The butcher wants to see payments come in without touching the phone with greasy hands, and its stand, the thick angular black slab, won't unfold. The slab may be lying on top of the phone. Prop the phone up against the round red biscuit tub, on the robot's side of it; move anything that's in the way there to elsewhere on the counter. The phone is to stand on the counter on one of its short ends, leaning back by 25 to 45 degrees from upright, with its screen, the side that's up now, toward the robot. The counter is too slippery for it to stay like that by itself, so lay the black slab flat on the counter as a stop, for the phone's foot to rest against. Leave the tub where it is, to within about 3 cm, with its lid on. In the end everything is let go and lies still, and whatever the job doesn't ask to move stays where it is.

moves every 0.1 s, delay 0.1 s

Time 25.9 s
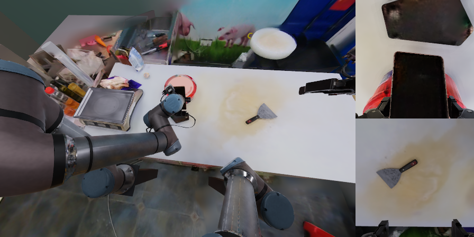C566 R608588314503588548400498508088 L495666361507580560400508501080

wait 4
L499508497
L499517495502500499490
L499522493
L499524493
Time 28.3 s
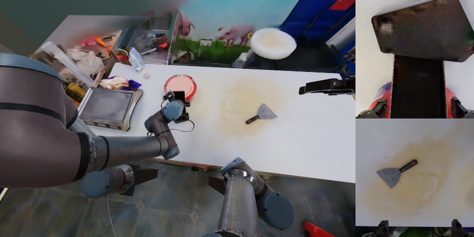C566 R608588314503588548400498508088 L495674359508579561400509501087

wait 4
L499492493
L499484485
L498465479497498502500
L497449475493497503500
L497431474489496505500
L497417474485495506500
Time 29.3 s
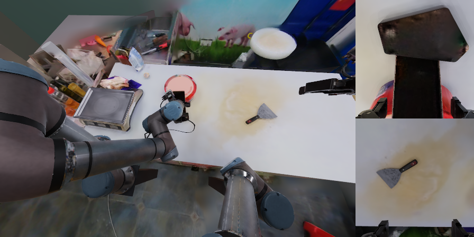C566 R608588314503588548400498508088 L494666354505581558400507499087

L497422477486495506500
L497431481487496506500
L497452486491497504500
L498469492494498502500
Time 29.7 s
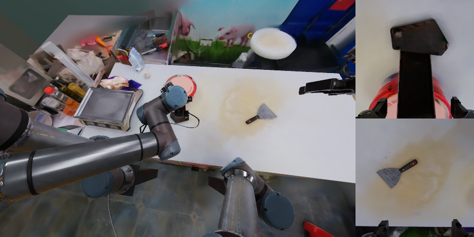C566 R608588314503588548400498508088 L494650349499587550400502496087

L498482496497499501500
L499490498
L500494500
L500497500
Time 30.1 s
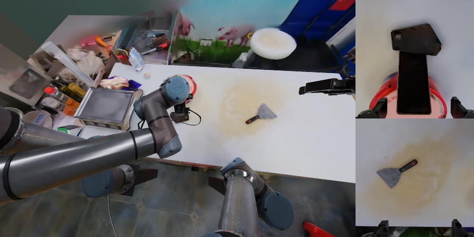C566 R608588314503588548400498508088 L493645348497589546400500495087

L500498500
hold
hold
hold
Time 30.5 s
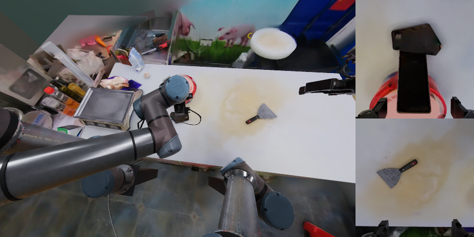C566 R608588314503588548400498508088 L493644348497589546400500494087

hold
hold
hold
hold
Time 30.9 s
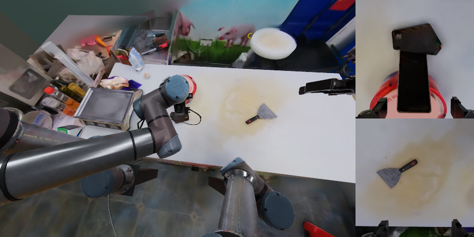C566 R608588314503588548400498508088 L493644348498589546400500494087

hold
hold
hold
hold
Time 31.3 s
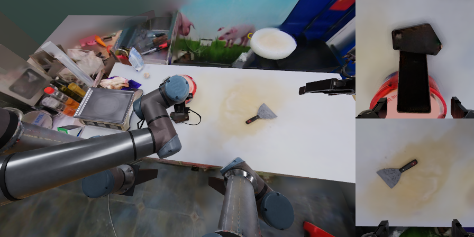C566 R608588314503588548400498508088 L493644348498589546400500494087

hold
hold
hold
hold
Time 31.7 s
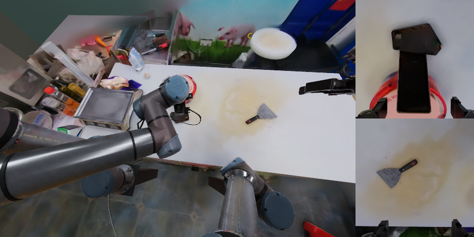C566 R608588314503588548400498508088 L493644348497589546400500494087

done
